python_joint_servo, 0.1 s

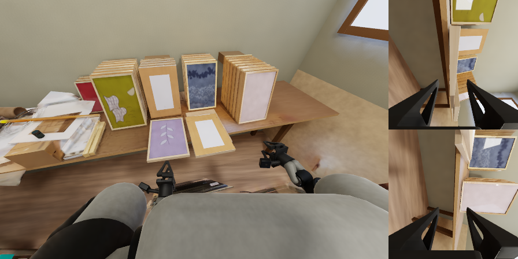R joints 35 21 36 -119 -61 -45 -19, 452 -310 29, 89 31 -33, 32 10 94, 58. L joints 43 63 -32 -138 116 -49 -38, 347 181 16, 100 7 0, 0 0 100, 59. Torso joints 608. Base. Camera 66 59 553, 70 0 -71, 0 -100 0
right.servo_j([0.614, 0.365, 0.621, -2.086, -1.069, -0.792, -0.330])
right.gripper.move(0.058)
left.servo_j([0.748, 1.092, -0.557, -2.411, 2.029, -0.858, -0.664])
left.gripper.move(0.059)
torso.move(0.608)
base.move(0.000, 0.000, 0.000)

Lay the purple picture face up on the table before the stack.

right.gripper.move(0.060)
left.servo_j([0.785, 1.144, -0.543, -2.469, 2.037, -0.876, -0.676])
